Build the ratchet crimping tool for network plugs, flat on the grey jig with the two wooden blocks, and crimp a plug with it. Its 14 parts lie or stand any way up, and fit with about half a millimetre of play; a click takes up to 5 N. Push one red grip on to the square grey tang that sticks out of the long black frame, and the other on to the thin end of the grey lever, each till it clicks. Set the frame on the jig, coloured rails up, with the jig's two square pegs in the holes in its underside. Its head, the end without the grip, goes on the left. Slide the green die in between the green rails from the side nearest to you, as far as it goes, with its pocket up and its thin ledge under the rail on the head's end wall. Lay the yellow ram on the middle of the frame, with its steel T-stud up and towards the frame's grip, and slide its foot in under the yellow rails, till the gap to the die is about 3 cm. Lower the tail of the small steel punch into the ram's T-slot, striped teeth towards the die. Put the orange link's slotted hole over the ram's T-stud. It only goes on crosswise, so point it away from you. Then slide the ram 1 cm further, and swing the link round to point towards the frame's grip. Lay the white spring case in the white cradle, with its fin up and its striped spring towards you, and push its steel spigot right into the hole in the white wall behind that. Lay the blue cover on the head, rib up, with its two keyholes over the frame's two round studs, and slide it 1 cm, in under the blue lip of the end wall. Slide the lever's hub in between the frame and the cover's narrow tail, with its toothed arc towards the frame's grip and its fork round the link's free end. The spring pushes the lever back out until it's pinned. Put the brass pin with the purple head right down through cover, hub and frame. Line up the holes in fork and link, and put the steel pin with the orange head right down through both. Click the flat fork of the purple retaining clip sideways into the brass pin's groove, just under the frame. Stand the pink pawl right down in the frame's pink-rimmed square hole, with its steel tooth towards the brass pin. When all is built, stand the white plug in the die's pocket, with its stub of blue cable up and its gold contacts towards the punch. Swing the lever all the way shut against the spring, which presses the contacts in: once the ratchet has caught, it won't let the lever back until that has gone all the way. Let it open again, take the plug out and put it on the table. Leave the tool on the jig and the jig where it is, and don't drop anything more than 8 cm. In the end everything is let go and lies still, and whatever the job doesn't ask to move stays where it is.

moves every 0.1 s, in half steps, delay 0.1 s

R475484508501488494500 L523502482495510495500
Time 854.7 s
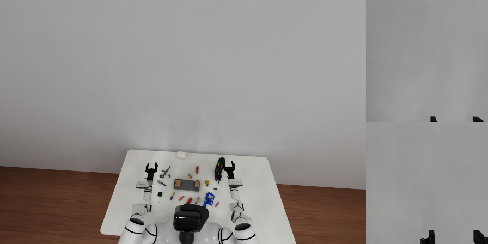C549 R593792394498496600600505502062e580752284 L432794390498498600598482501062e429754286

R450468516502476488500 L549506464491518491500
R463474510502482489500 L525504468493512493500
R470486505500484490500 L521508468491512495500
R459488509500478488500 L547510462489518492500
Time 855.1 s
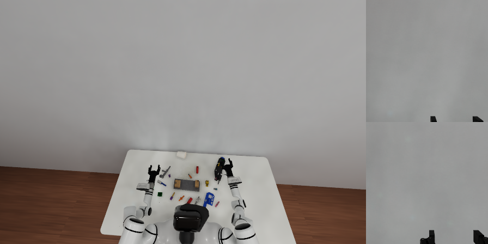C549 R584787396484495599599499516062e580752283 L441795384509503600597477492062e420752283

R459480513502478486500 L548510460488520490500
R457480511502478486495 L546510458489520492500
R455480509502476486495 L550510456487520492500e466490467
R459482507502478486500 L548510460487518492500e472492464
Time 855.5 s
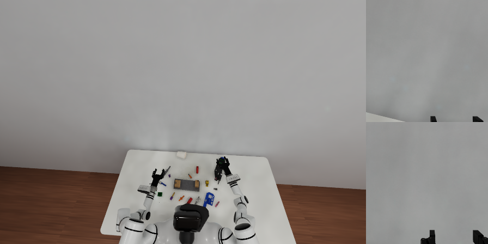C549 R574784398467497594594489532058e584750285 L453797376524511596593468480062e413749279

R460484504504478485500 L548512456487518492500
R458488503501476484500e519478527 L552512455484520490500
R458486505502478486500 L550510460487518492500
R462488502501480484500 L548508460487518492500
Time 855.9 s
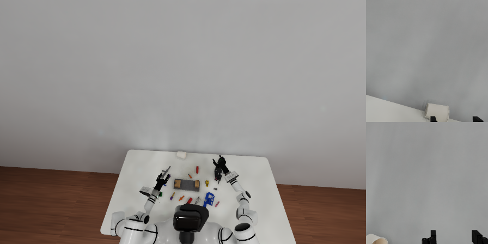C549 R566782398453500588586479546058e587747290 L463800367538518591587460472062e408747275

R457494497501478484500 L556510457484520490500e485492480
R463492496501478484500 L550510460485518492500e488494478
R465496495501478484494 L550512456485516494500
R465496493501478482494 L554510455485518492500
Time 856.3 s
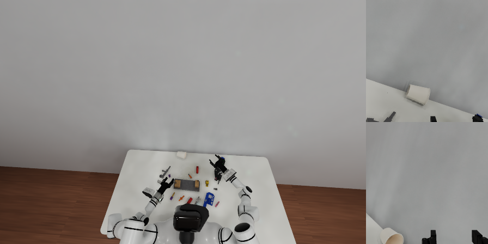C549 R558781397440506580575470559056e589743294 L474802358550525583580451466062e405745273

R465498493501480484500e509484517 L552510459485518492500
R468498493501480484500 L553508461485518494500
R470502491501480482500 L558508458483518493500e495496495
R472500490501480482500 L555508461483518493500e496500490
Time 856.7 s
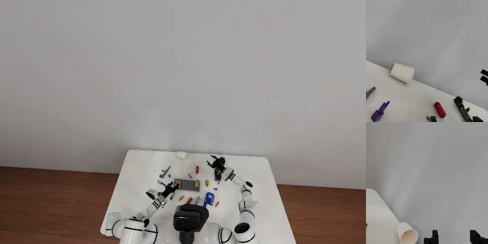C549 R550782394429515569560460570052e590739299 L487804349563532571571441462062e404744274

R474504488501480482500 L552510457483518495500
R474506488501480482500 L556510455483518495500
R476508488501482482500 L554508459485516494500
R478510487501480480494 L555508461483516495500
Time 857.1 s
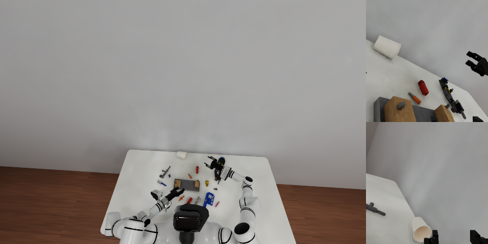C549 R545784392424523560546454576052e591736302 L496806341571536560565434462062e404743275

R479512485502480477494 L558508458481518493500
R484508488501482482500e503490508 L547504466485516494500e507504507
R485514484501482478500 L542502471489514498500e506506501
R485520480502476471500e505486507 L543506465488512498500
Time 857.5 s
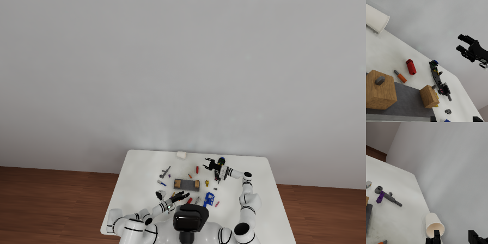C549 R541787388420536549528449582047e591733304 L506807334578540548559428463062e405743279

R490524477503474469500e504482512 L529504477491508497500
R493524479503476469500 L511498494
R497524480503476469494
R503528481503478467494
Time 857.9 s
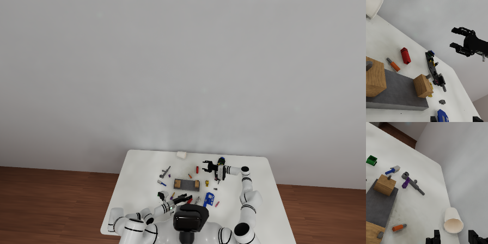C549 R539793383423552536501445583045e592730306 L509808331580541543557426464062e406744279

R509528482503478467494 Le501506484
R512526484505478467500 Le501506482
R520530485505478465500
R520528487507478467500
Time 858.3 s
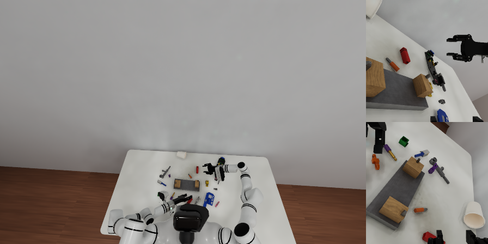C549 R542800379432569525475446580039e593727308 L510808331580541543557426464062e406744278

R527528490505480467500
R531528491505482465500
R536526494507482465495
R538524496508480464495
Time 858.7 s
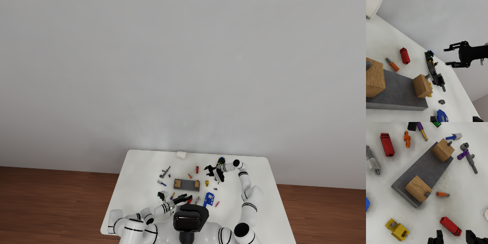C549 R548806376448584519451453574037e593725309 L510808331581541543557426464062e406745277

R544524499507482465500
R547520501507482467500 Le502504486
R551518504507482467500 Le502504486
R554516506508482464500
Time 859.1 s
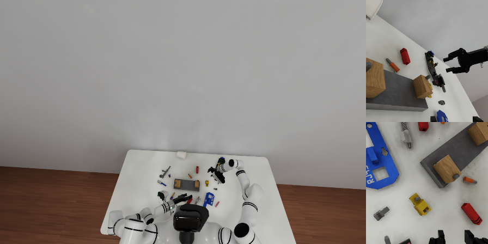C549 R558812375468593517432465564034e594722310 L510808331580541543557426464062e406745276

R556514507508484464500
R556512509508484464500
R561508513508484464500
R553504512507486468500
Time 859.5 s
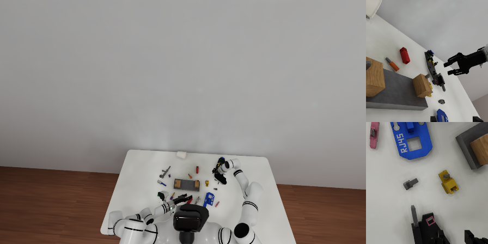C549 R571815376494598520417484554034e594721311 L510808331581541543557426464062e406745276

R538500510505490479500
R528498510506492485500
R530498509506492485500
R527500506504494485500
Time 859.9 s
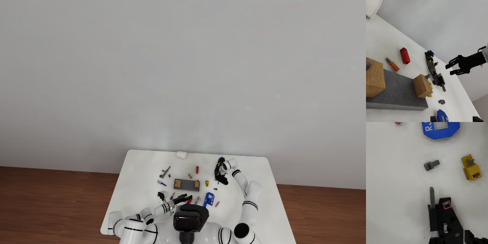C549 R577815377503597523413492549034e593720312 L510808331580541543557426464062e406745275

R525502504502496488500 Le502504488
R513500506503496491500 Le502504488
R509500505501496494500
R509498505501496494500
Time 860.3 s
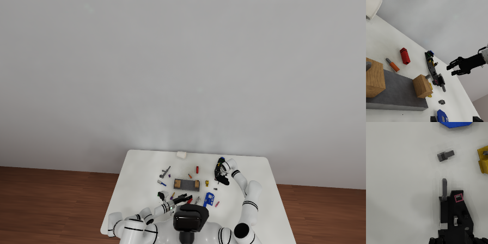C549 R581816378509597524411497546034e593720312 L510808331580541543557426464062e406746274

R513500504503498493500
R515500504503498491500
R512500502501496494500
R506500501
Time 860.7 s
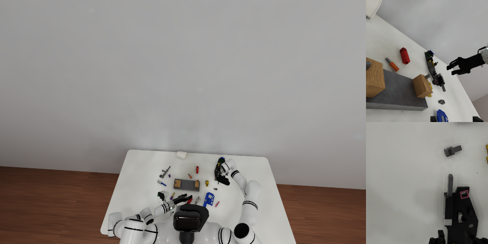C549 R584816378514596525411501545034e593720312 L510808331581541543557426464062e406746274

hold
hold
hold
R494520487
R488536476
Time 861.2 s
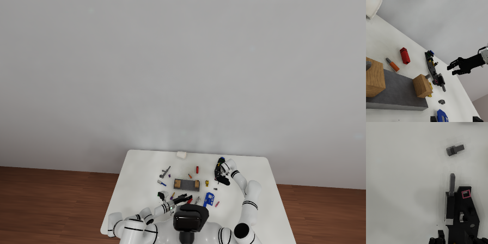C549 R584816378514596526410501544034e593720311 L510808331580541543557426464062e406746274

R486532474
R489530483500500500500
R492530489
R492532485
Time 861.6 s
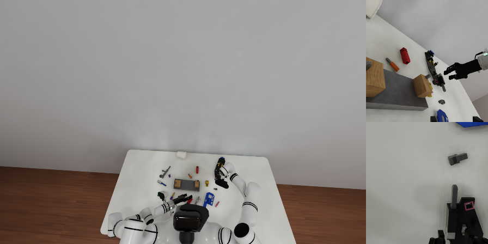C549 R581824374514595526410502544034e593724310 L510808331580541543557426464062e406746274

R497518492
R500516498
R503516504
R500516502
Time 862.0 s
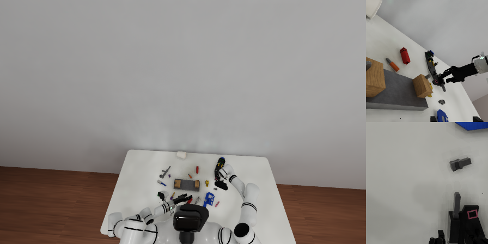C549 R582827374515596526410502544034e592725309 L510808331580541543557426464062e406746274

R498514502
R497514505
R499514504
R496508503502500502492
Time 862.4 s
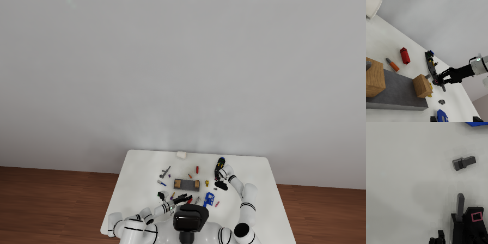C549 R582829374515596526410502544034e590727309 L510808331580541543557426464062e406746274

R496504501502500502492
R500504500500500500487
R502502500500502500491
R498500500500500500493
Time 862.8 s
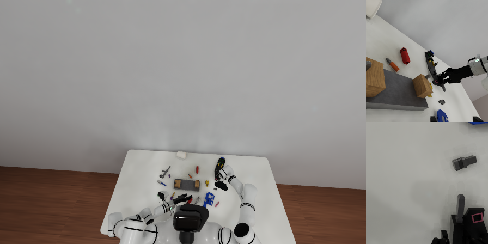C549 R582830375514595526411501545019e590727309 L510808331580541543557426464062e406746274

hold
R500502500500500500481
R500502500500500500482
R500502500500500500486
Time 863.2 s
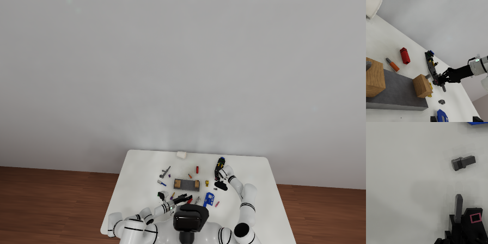C549 R582830375514595527410501544014e590727309 L510808331580541543557426464062e406746274

R500502500500500500486
R500502500500500500486
hold
R500486498
R500472498
R494456499498494500490
R488450498496486499490
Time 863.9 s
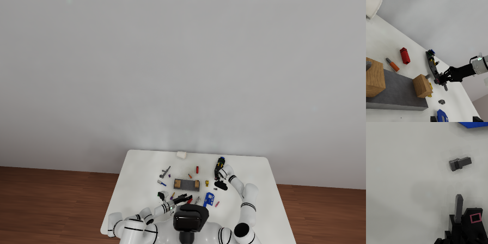C549 R580824374513596525409501541014e592724310 L510808331580541543557426464062e406746274

R476454500494474499490
R470462501494466501490
R467468497494464501490
R465470497494464501490
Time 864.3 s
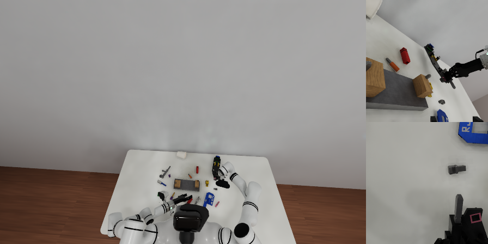C549 R574818372507597523402503518014e594720311 L510808331580541543557426464062e406746274

R463472498494462501490
R463474498494462501490
R463476496496464503490
R463478496496464503490
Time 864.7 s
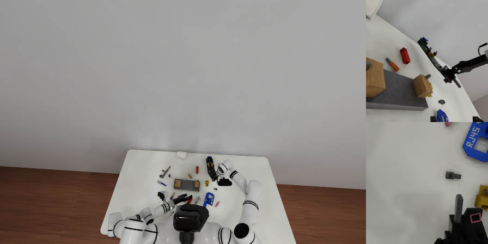C549 R566813371500598520401502489014e594718312 L510808331580541543557426464062e406746274

R463480496496462503490
R461480496496464503490
R463480496499464504490
R463482496499464504490
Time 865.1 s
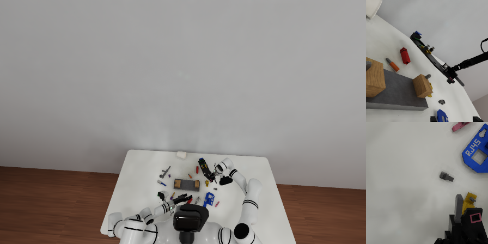C549 R560810370494598517406500465014e593716313 L510808331580541543557426464062e406746274

R465484495499464504490
R463486496499462504490
R461488494501462504490
R459490494501464506490
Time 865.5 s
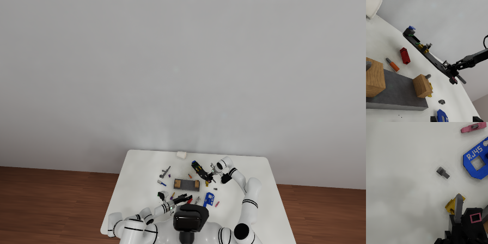C549 R553808369487598514419498441014e592715314 L510808331580541543557426464062e406746274

R458490492501464506490
R460492492501464506490
R458494492503462506490
R459496494503464508490
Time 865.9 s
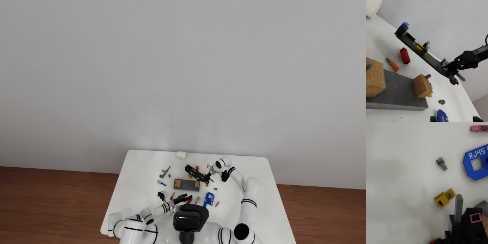C549 R545807367480597510439496421014e590715315 L510808331580541543557426464062e406746274

R459496494503464508490
R461496494503464508490
R458498492505464507490
R460500492505466507490
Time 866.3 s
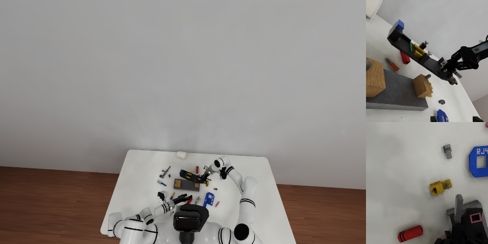C549 R538806365473596507463496407014e587716316 L510808331580541543557426464062e406746274

R461502494506466509490
R463502496506470509490
R469504495503476508490
R475506496503480506490
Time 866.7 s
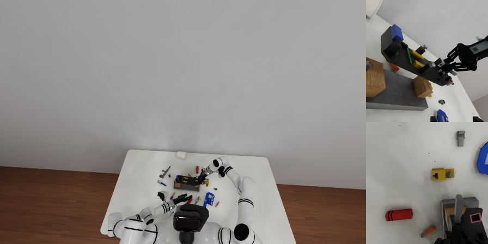C549 R531807364467594503487499401014e585718316 L510808331580541543557426464062e406746274

R486510498503490504490
R490512500
R496514499
R498516498
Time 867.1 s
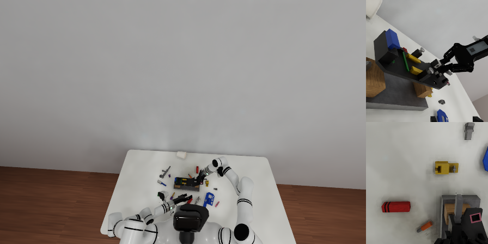C549 R529809364466594503490500401014e583719316 L510808331580541543557426464062e406746274

R498516500
R498516500
R498508498
hold
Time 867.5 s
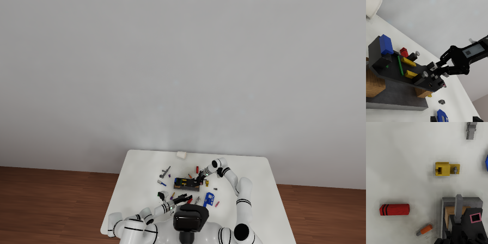C549 R529812364466594503490500401014e582720316 L510808331580541543557426464062e406746274

hold
hold
hold
R500506500
R500510500
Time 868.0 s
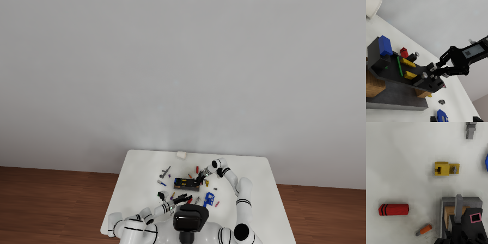C549 R529812364465594503490500401014e582721316 L510808331580541543557426464062e406746274

R502514498
R500514498
R500514498
R500512500
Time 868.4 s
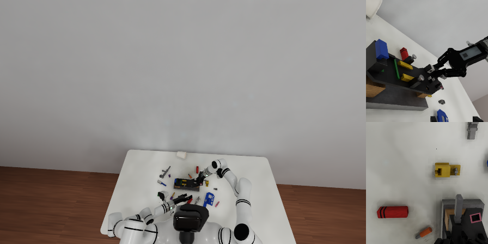C549 R529815363465594503490499401014e581722316 L510808331580541543557426464062e406746274

R502508500
R502504502
hold
hold
